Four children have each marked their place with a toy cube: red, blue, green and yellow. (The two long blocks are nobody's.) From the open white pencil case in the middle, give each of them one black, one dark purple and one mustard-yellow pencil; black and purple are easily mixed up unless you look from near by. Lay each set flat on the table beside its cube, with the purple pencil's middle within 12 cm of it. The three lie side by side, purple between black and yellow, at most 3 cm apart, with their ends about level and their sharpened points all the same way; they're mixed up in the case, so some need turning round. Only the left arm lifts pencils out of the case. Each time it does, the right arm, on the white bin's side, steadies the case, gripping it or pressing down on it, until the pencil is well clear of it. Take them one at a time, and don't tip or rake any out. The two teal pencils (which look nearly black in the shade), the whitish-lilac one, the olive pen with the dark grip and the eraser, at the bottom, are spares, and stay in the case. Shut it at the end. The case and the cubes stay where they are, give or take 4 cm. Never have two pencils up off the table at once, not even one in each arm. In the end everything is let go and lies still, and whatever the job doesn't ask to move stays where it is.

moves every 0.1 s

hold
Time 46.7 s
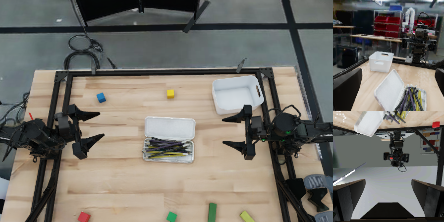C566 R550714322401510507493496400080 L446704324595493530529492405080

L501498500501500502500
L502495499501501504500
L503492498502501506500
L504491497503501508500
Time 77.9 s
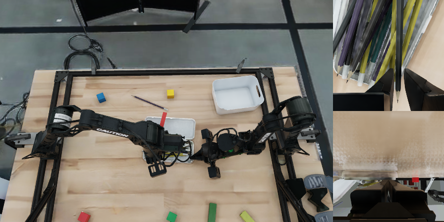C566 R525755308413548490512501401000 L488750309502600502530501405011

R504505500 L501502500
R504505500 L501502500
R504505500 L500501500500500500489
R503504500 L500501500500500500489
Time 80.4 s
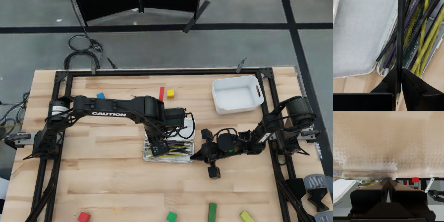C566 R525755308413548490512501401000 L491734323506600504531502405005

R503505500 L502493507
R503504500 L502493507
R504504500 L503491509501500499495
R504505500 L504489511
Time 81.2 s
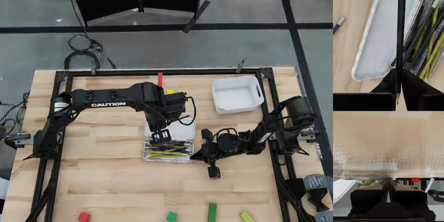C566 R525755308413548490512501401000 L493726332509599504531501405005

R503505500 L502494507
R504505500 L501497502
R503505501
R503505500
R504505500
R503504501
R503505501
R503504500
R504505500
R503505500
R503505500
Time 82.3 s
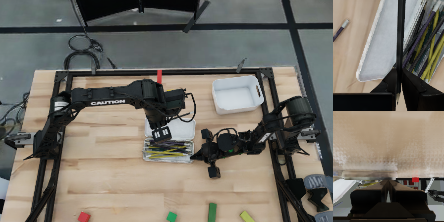C566 R525755308413548490512501401000 L493725333510599504531501405005

R503504501
R504505501
R504505500
R504505500
R503505501
R503505500 L500501502
R503504500 L498504507501503501495
R504505500 L496507514501506502495
R504505500 L494511520501509502495
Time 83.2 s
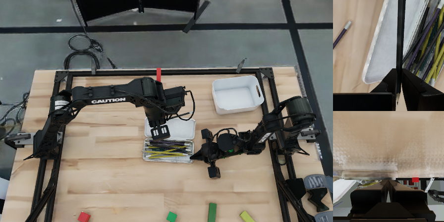C566 R525755308413548490512501401000 L492727336509599504526502403005

R503505501 L492513525501511503495
R503505500 L489515530502513503495
R504505500 L487516533502515503495
R504505500 L484519534501516504495
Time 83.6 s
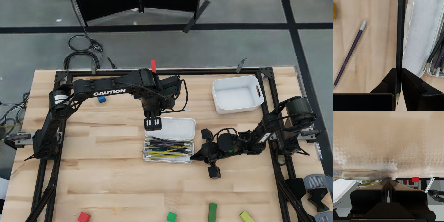C566 R525755308413548490512501401000 L487733348506600504507504400005

R504504500 L483518535500517504495
R504505500 L480519534500517504495
R503505500 L478519533500517503495
R503504500 L478518531499516503495
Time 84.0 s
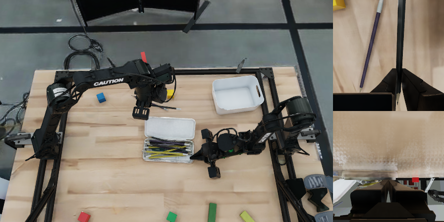C566 R525755308413548490512501401000 L479740361501600503483503401005

R503504501 L478517528499516503495
R503504500 L479516525499514503495
R503505500 L481514520499513502495
R503505501 L484511516499510501495
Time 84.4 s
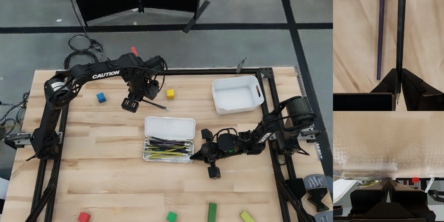C566 R525755308413548490512501401000 L471746370499600500464500407005

R503504501 L487508512499508501495
R504505500 L492505507500504501495
R503505500 L497502503
R503505500
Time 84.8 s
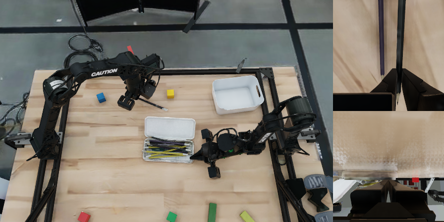C566 R525755308413548490512501401000 L468748372498600500459499409005

R503504500
R504505500
R504505500
R503505500
R504505501
R504505500
R504505501
R503505500
R503505501
R504505500
R504505500
R504505500
R504505500
R504505500
R503504500
R503505500
R503505500
R504505500 L500506500
R504505500 L500510500
R503505501 L499512500
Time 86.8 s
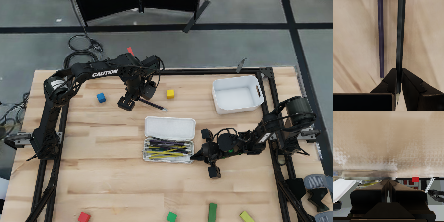C566 R525755308413548490512501401000 L468750372498600500459499409005

R503505500 L500510500
R503504500 L501510500
R504505500 L500510500
R504505500 L500509500
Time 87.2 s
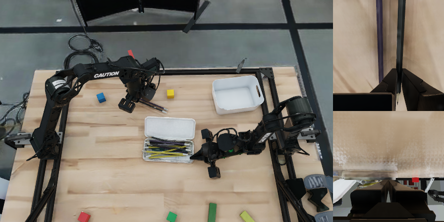C566 R525755308413548490512501401000 L468754372498600500459499409005

R504505501 L500507500
R504505500 L500507500
R503504501 L500505500
R503505500 L500504500
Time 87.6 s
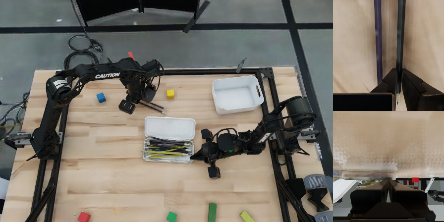C566 R525755308413548490512501401000 L468757372498600500460499409005

R504505500 L500503500
R504505499 L500502500
R503505500 L500503500
R503505500 L501501500500501500514
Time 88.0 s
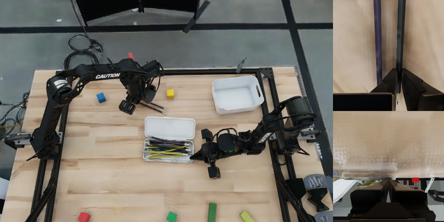C566 R525755308413548490512501401000 L468758372498600500460499409006

R504505500 L501500500500501500506
R504505500
R503505501
R503504501
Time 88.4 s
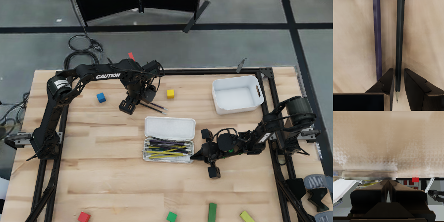C566 R525755308413548490512501401000 L468758372498600500459499409011

R503504499
R504505500
R504505500 L500494501
R503505500 L500488501
R504505501 L500486500
R503504500 L501492499
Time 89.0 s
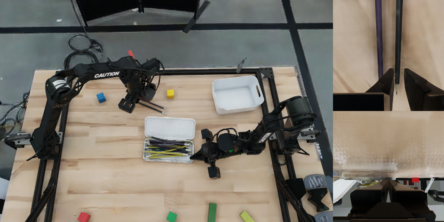C566 R525755308413548490512501401000 L468754372498600500459499409011

R503505500
R503505500
R503504501
R504505500
R503504501
R503505501
R504505500
R503504500
R503505500
R504505500
R504505501
R503505500
R503504501
R504505501
R504505501 L504496500500498499500
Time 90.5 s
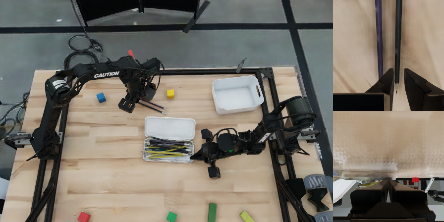C566 R525755308413548490512501401000 L468754372498600500459499409011

R503505499 L515487498500495496500
R503504500 L530474494500491493500
R504505501 L540462489499488491500
R504505500 L544452484498486489500
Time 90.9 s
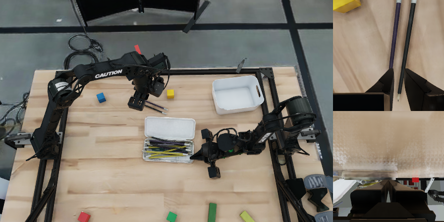C566 R525755308413548490512501401000 L481742370508600501472503404011

R503505500 L543448479497485489500
R504505500 L538449475496486489500
R504505500 L530455475495488490500
R504505500 L521464479495490492500
